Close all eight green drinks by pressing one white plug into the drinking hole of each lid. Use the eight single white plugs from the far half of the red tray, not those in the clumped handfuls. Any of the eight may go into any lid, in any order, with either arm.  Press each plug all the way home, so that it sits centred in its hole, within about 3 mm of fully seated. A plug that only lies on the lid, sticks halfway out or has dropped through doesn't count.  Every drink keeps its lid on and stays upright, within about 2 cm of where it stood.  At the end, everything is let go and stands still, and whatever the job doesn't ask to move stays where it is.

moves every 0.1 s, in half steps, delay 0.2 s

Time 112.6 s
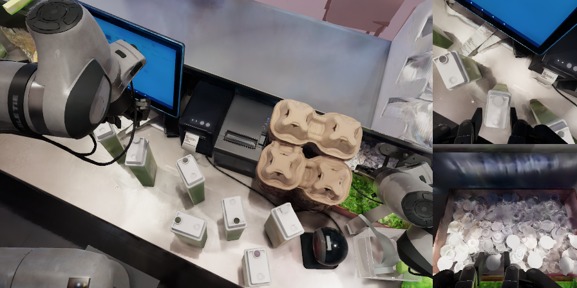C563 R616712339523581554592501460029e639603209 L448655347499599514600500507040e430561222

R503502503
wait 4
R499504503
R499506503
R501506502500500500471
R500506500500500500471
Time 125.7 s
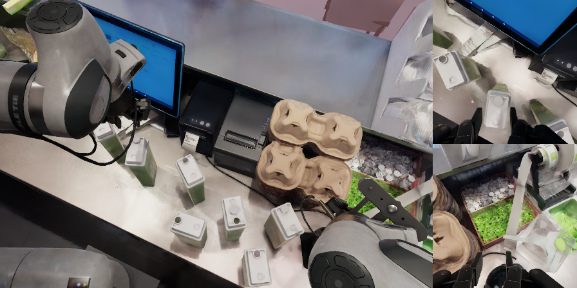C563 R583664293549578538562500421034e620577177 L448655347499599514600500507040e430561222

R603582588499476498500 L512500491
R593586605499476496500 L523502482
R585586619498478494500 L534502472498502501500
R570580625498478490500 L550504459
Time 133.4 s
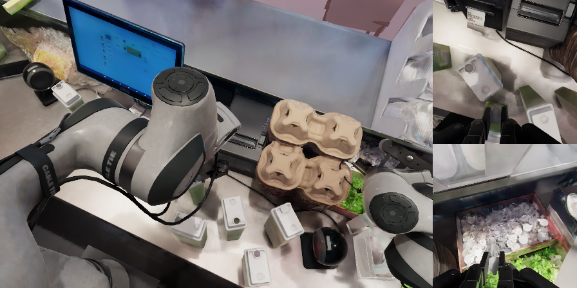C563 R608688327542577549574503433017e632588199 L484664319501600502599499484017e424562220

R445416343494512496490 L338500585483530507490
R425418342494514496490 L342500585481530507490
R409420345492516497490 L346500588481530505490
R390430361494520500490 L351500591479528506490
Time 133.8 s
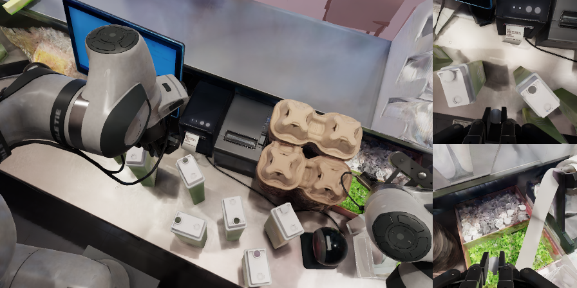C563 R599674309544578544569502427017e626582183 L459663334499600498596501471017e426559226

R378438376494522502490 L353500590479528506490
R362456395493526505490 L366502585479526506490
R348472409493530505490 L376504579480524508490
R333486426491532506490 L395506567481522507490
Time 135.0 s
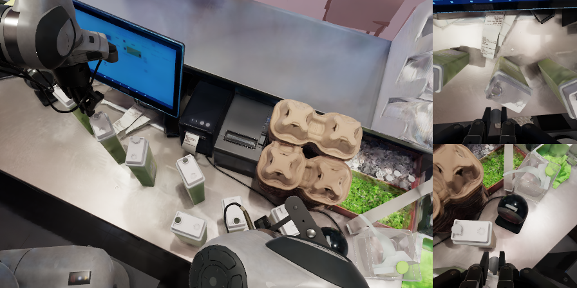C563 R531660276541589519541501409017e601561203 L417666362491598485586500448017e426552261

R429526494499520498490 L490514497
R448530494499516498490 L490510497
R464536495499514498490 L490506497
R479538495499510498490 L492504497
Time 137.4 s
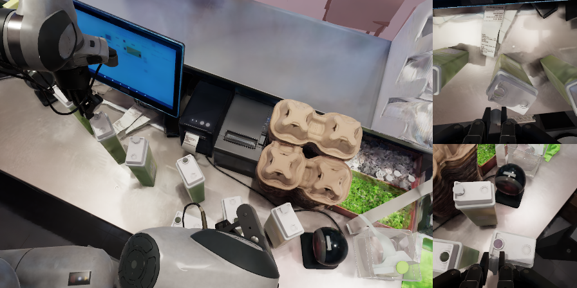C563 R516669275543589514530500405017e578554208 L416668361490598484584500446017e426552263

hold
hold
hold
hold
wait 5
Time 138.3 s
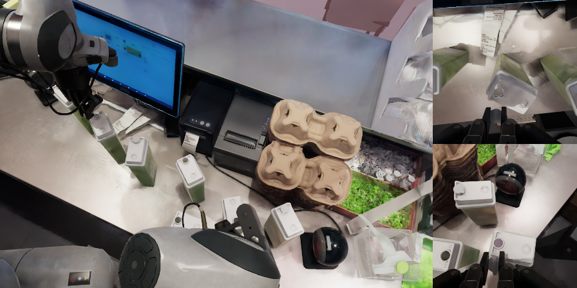C563 R516669274543589514531500405017e579554208 L416668361490598484584500446017e426552263

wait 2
R517502504 L507504508
R531506507 L513506516
R542508509 L518510523
R548508513 L521512531
R537506513 L517512528
R523504510 L514512525
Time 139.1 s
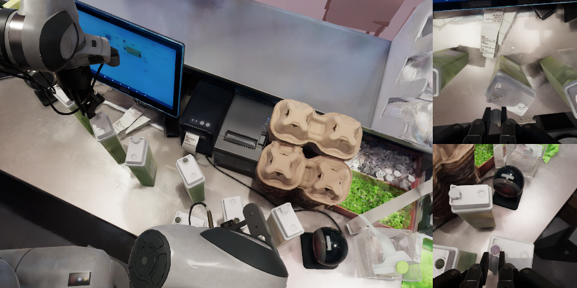C563 R521670275544589512530498405017e581554207 L417668362490598485584500446017e426552263

R512502508 L509510522
R506502510 L507508519
R504502511 L505506519
R502504510 L507504517
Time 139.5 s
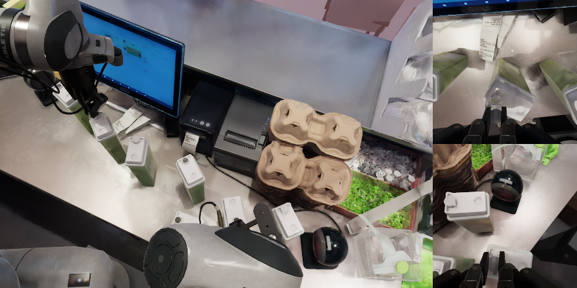C563 R523670275543589512530499405017e584555207 L418669363490598485584500446017e426552265

R500504506 L506504515
L504504509
L501502504
R496500500 L498500501
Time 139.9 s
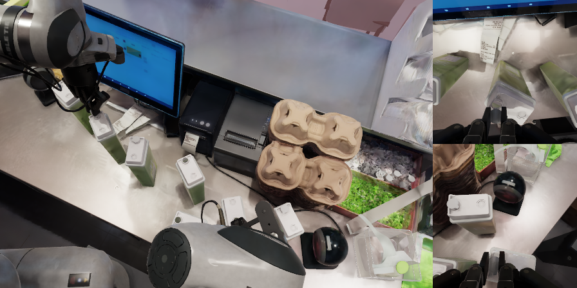C563 R524670276543589514531500405017e584555207 L419670365490598485584501446017e426552266

R495498498 L497498497
R497498499 L498496494
L498496494
L500496494
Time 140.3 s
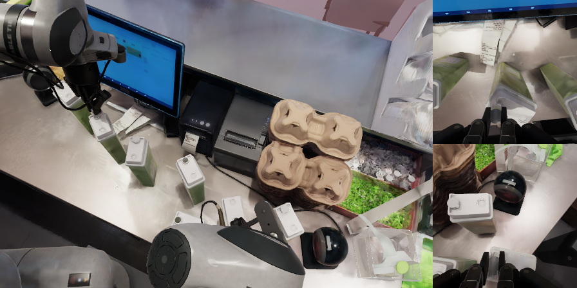C563 R524670276543589514531500405017e584555207 L419670366490598484585500447017e426552268

L502496495
L502496495
L502496495
L500496496
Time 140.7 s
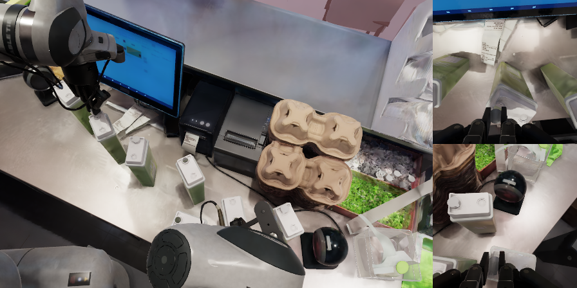C563 R524670276543589514531500405017e584555207 L419670366490598484585500447017e426552268

L500496496
hold
hold
hold
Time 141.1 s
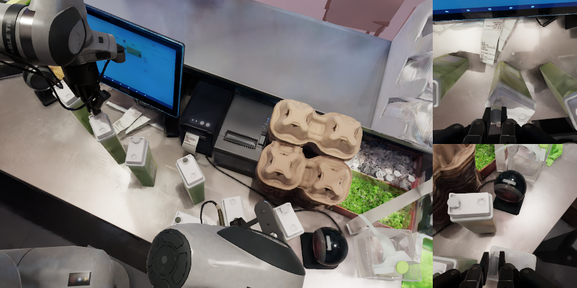C563 R524670276543589514531500405017e584555207 L419670365490598484585500447017e426552268

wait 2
L499504498
R500502500 L499508498
R500504500 L499514498
R500508500 L500518500
R501514502 L501520502
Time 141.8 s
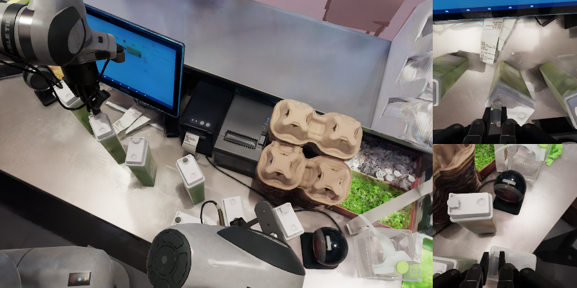C563 R524670276543589514531500405017e584555207 L419670365490598483585500447017e426552267

R503516501 L500520506
R503520501 L499520509
R503522501 L501520514
R504522500 L503522518
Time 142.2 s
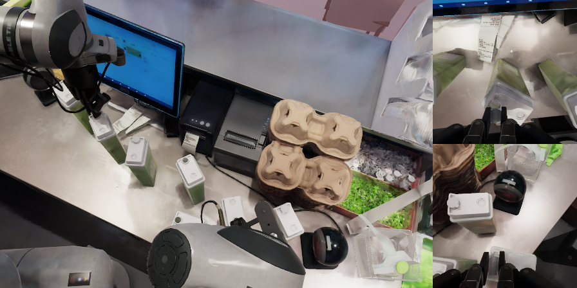C563 R524671276543589514531500405017e584555207 L419671364490598482585499447017e426552267

R503522503 L503520518
R501520504 L503520518
R499518503 L502518516
R496516501 L502514516
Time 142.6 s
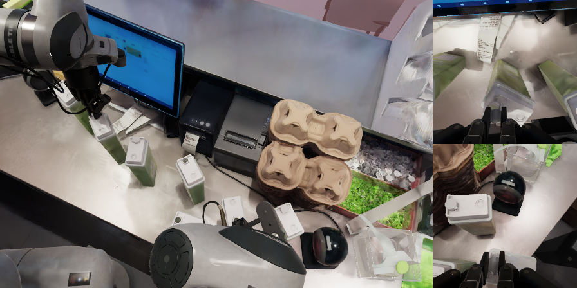C563 R525671276543589513530499405017e584555207 L419672364490598483585499447017e426552268

R496516501500500500517 L502514516503500501517
R498514501500500500517 L501514514503500501517
R501510502500500500517 L501512513503500501517
R501506502500500500510 L499508509501498502509
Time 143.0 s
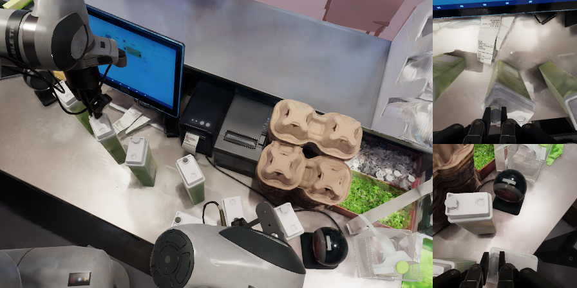C563 R524673276543589514531500405025e583555208 L420673365490598483584499446025e426552269

R501500502 L498504505
L497500503
L497496503
L497496503
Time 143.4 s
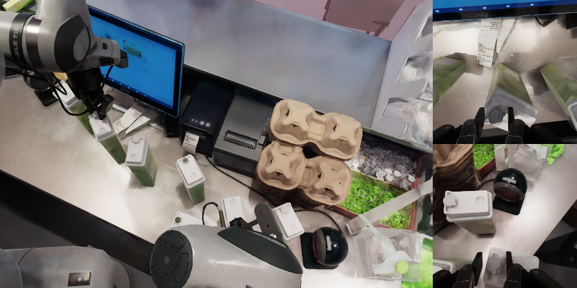C563 R524674276543589514531500405035e582554208 L420674365490598483584499446034e426552270

L497496503
L496496501
hold
hold
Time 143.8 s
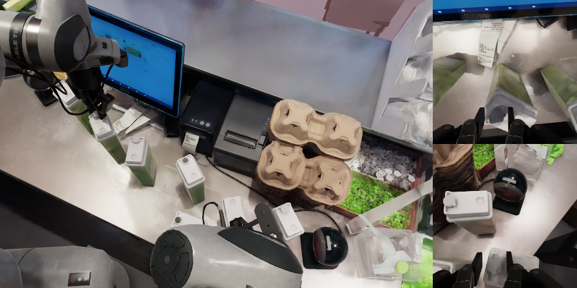C563 R525674276543589514531500405035e582554208 L420674366490598484585500447034e426552270

R499492498 L499494498
R499488498 L499488498
R497482497 L498482494
R495478498500500504500 L496474491
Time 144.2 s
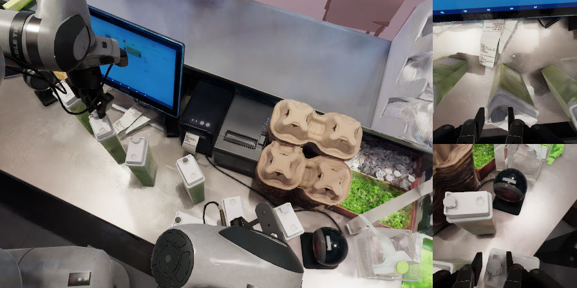C563 R525674277543589514530500405035e583554208 L419674366490598484585501447034e426552270

R494474496498500507500 L495470487
R495470493497500508500 L493468483
R496472491495500509500 L493470481
R498474490494500507500 L493472481
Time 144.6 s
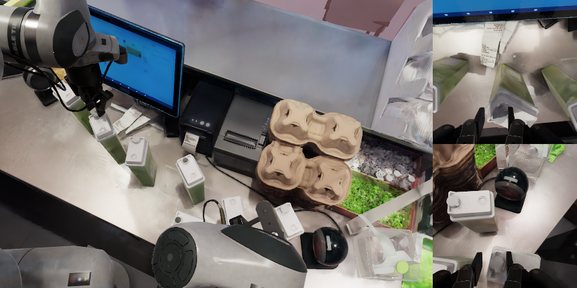C563 R523672277540590514530501405035e585555207 L419672367489598484585501447034e426552269

R502482488493498503466 L495480481499502498466
R503488486494498500466 L495486483499502498466
R505496485493498498468 L496494484497502499469
R507502484493498498478 L498500484497502499480
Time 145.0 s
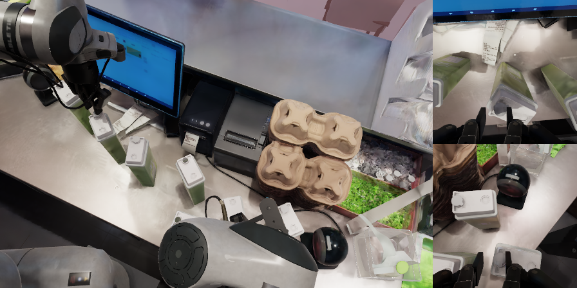C563 R522670278537592514530503405023e588556207 L419669366489598484585501448020e426552268

R507510484492498497487 L498508484497502499489
R507518484492498497500 L498516484
R505524485493498498500 L498522484
R504528488493498498500 L497528488
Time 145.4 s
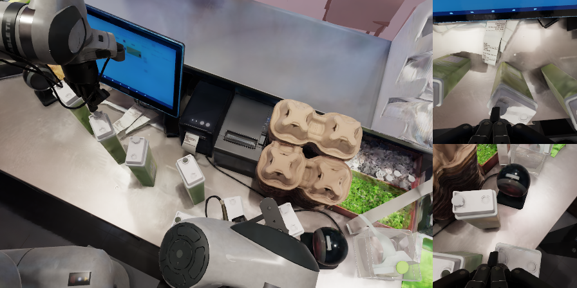C563 R523670277537592514530503405001e588556207 L419670366489598484585501448000e426552268

R502532488 L498530490
R502534488 L498530490
R502528488 L499524492
R502524488 L499520492
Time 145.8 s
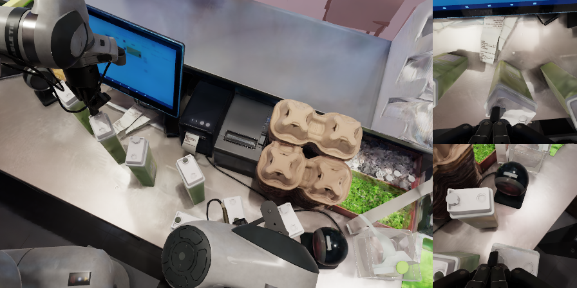C563 R523673276536592513530502405001e588556207 L419673365489598483585500447000e426552269

R501518491 L499516492
R501518491 L499516492
R502508495 L498504494
R501498497 L498494494
R501488497497500497534 L498484494501502497534
R501478497497500497534 L498474494501502497534
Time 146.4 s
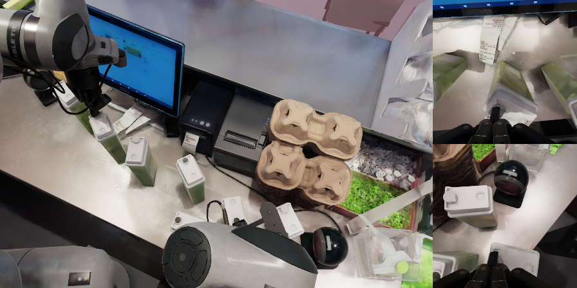C563 R523673276537592513530502405001e587556207 L419673365489598483585500447000e426552269

R503470497497500497531 L498468494501502497531
R504464494497498497523 L498462494499502498521
R505466491495498498514 L499466492499502498512
R505470490495498498505 L498472490
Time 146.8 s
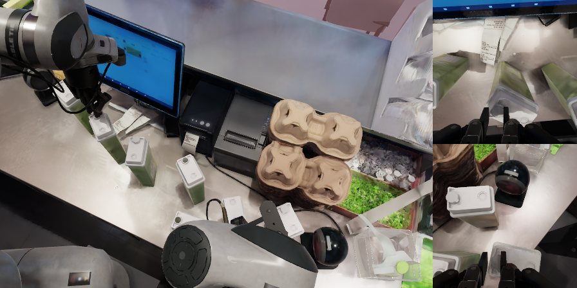C563 R523672277536592514530502405029e588556207 L418671365489598484585501448032e426552268

R506476489494500496500 L500478489
R506480489494500496500 L499482487
R506482489494500496500 L500484489
R506482489494500496500 L501486491
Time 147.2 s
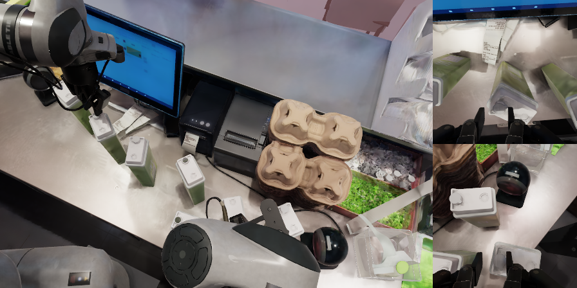C563 R522671277536592514530503405035e589556207 L418670365489598484585501448034e426552267

R505484491 L502490493
R502488495 L501494497
R501494497
L504502499
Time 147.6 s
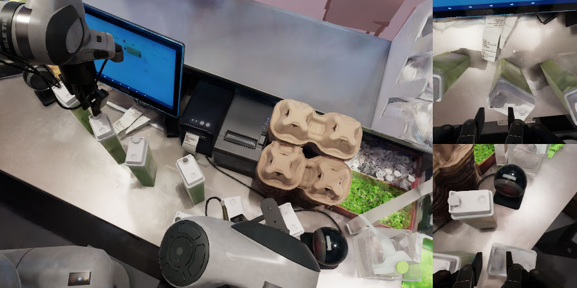C563 R523669276537592512530500405035e589556206 L418668364489598484585501447034e426552266

L504504499
L502504499
hold
hold
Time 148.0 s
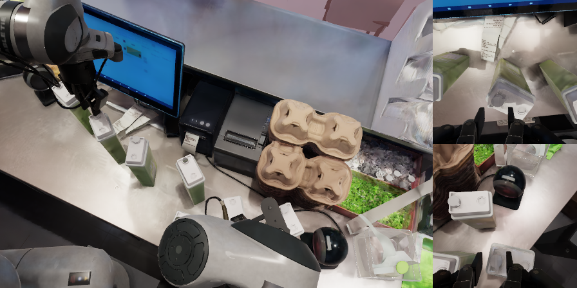C563 R523668276537592511530500405035e589556206 L418667364490598484585500447034e426552265

hold
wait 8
R507486502502498499500 L503484503500500500506
R513472501 L503466503502500499506
R542468507502492495500 L522452496510498494500
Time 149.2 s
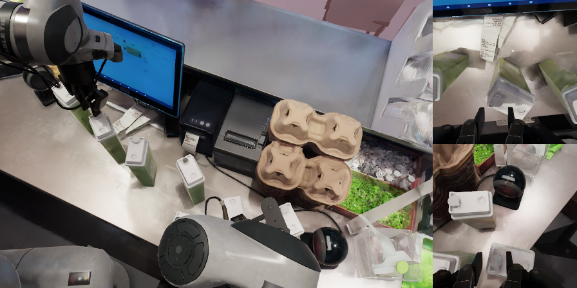C563 R523668276537592511530500405035e590556206 L418668364490598483585500447036e426552265

R565466513503488492500 L538440487519496488500
R597470522506482489500 L556440474528494485500
R620478522508478488500 L569444462536492482500
R644484521510474487500 L570456460538494483500
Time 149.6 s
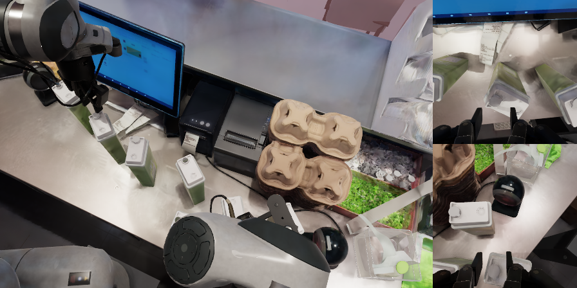C563 R530664278541590513533498406035e594558203 L422662365495599489586498449040e426552259

R658486520510470487500 L565464457537494484500
R669486520512468487500 L552474462532494488500
R673488520515466488500 L541480469526494490500
R671500530513464490500 L526488479517496495500
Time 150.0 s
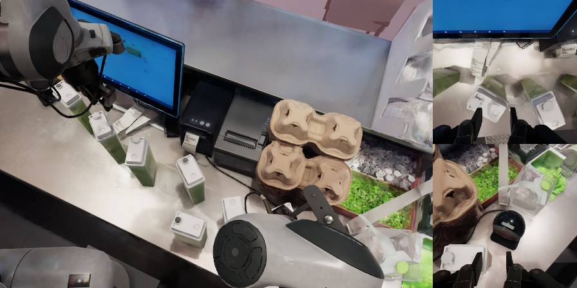C563 R554662283549585521544497410035e606564194 L431657360504600504587498451040e427553244

R665514538514464492500 L516492487512496497500
R650540555511464496500 L511496496508496499500
R628560570511464500500 L511498500506496500500
R602578589510458503500 L511498500
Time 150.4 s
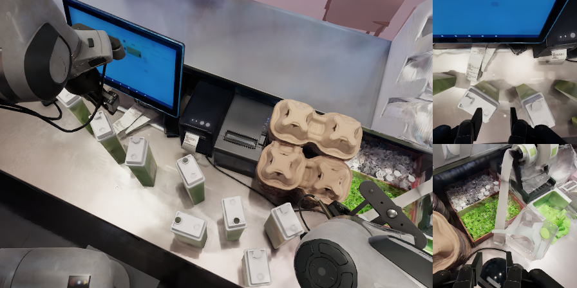C563 R583661289553579532555496417035e619575178 L433655358507599510588499452040e426555236

R584588600507454502500 L511498500
R567596616506446500500 L508496499
R557600628507438497500 L506496498
R546600634507440495500 L502496499
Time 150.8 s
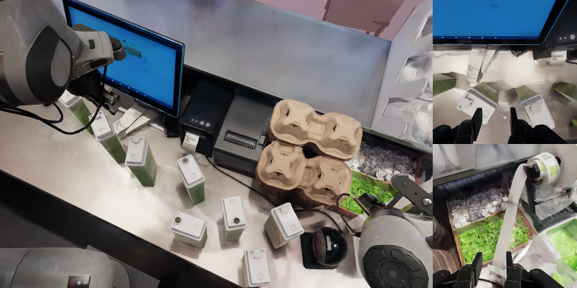C563 R600673301545577545570500429035e625584173 L434656358507599511588500452040e426555235

R535598634506444493500
R524588628506456493500
R518580622508466493500
R511570610507478495500
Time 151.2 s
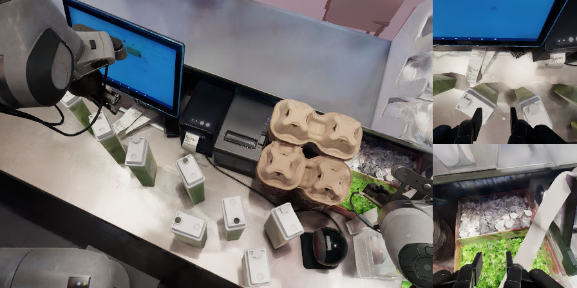C563 R609687317534575557585500448035e631589182 L435655358507599513588500453040e426556234

R505564599507486497500
R501558590509496501500
R498558582510502503500
R498556572508508503500
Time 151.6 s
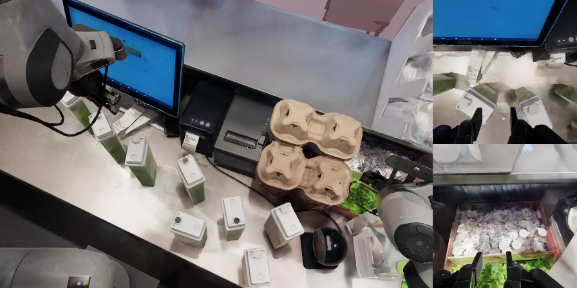C563 R615696330535572560588497453035e636594196 L435655358507599513588500453040e426556234

R499554563508510503500
R499550556506510504505
R500546549506510504505
R503544542503510503505
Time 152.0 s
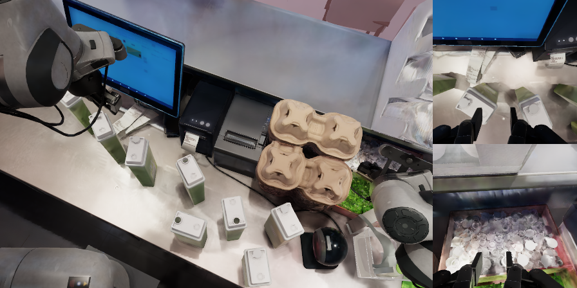C563 R618702338538571559585498448035e639600204 L435655358507599513588500453040e426556234

R505540535503510503500
R506536526501508504510
R505532517500506504509
R504528509500506504521
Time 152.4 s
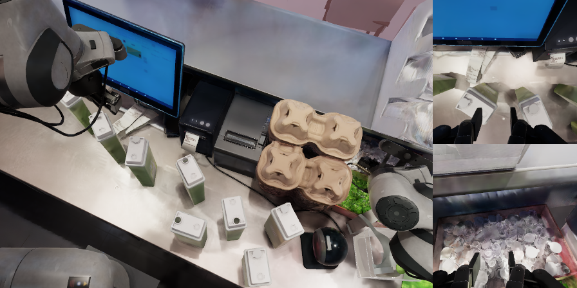C563 R622706342541571557582498443041e640604208 L435655358507599513588500453040e426556234

R502526506498506505512
R499524503498506507521
R496524501497504508513
R494522500498504505518
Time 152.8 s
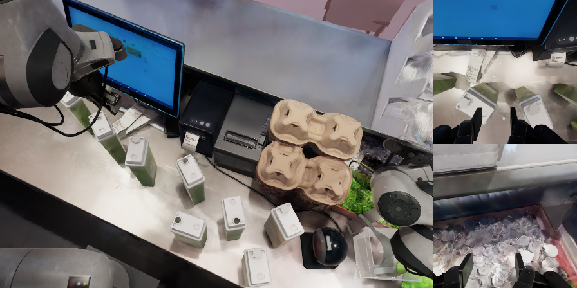C563 R625707342543572555580499440061e640605209 L435655358506599512588500453040e426556234

R493522498498502505511
R490522497498502505510
R490522497498500505505
R490522497498500505509
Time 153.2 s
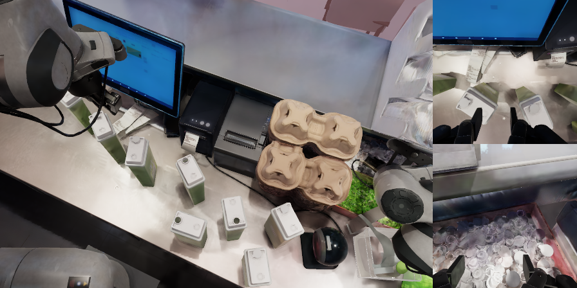C563 R627708341543573553578499438080e640606209 L434655358506599512588500453040e426556234

R490522497500500504506
R487520499500498504505
R483518500
R481516501
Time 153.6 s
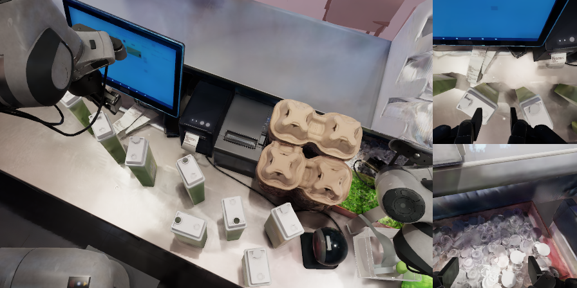C563 R628709340543574552578499437088e640606209 L434655358506599513588500453040e426556234

R480516504
R480516504
R480514504
R483510505
R487504505
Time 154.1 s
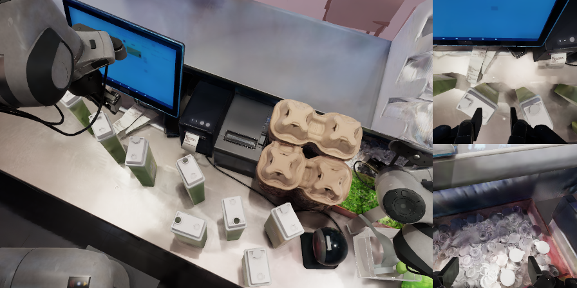C563 R628710340543574552578500437088e641607209 L435655358506599512588500453040e426556234

R491500506
R498498505
R501496504
R503498501
